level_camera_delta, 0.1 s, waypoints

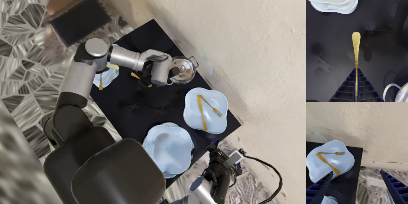R 338 880 9, 54 59 61, 73 4 -68, 103. L -52 981 372, -35 92 20, 56 3 83, 6. Camera 1098, 0 97 25, 100 0 0

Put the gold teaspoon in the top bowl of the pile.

L458481513500503500494
